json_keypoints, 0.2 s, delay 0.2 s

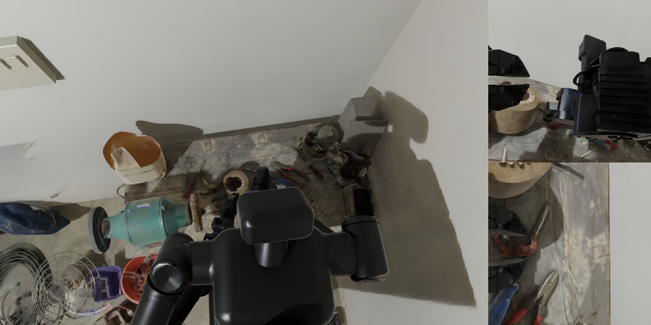R 356 -38 19, 65 -4 -76, 2 -100 7, 33. L 249 80 150, 88 -36 -30, -42 -31 -85, 10. Camera -33 58 1377, 32 -1 -95, -6 -100 0
{"right": {"points": [278.8, -32.8, 110.6, 355.8, -11.3, 17.3, 356.7, -64.3, 20.9]}, "left": {"points": [143.0, 123.3, 186.7, 242.4, 75.3, 137.5, 254.9, 84.4, 162.8]}}

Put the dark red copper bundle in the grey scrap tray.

{"right": {"points": [279.1, -32.3, 111.1, 356.5, -27.3, 19.0, 356.8, -47.3, 20.3]}, "left": {"points": [143.1, 123.3, 186.6, 242.5, 75.2, 137.4, 255.1, 84.3, 163.0]}}
